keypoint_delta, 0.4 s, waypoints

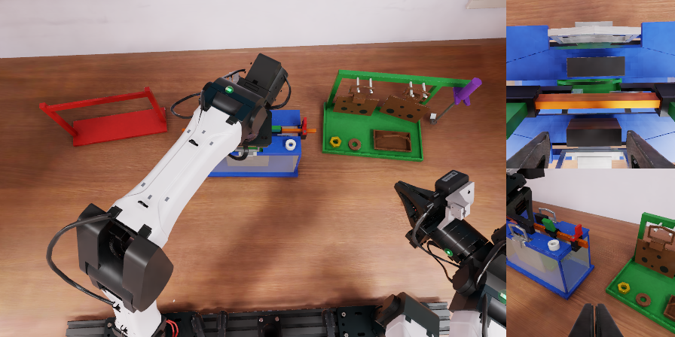R 260 551 171, -52 28 81, 85 4 53, 3. L -19 626 317, -1 94 33, 100 1 0, 47. Camera 797, 0 94 35, 100 0 0

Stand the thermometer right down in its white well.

R505486519508556477517548488 L492442478502491518511494520
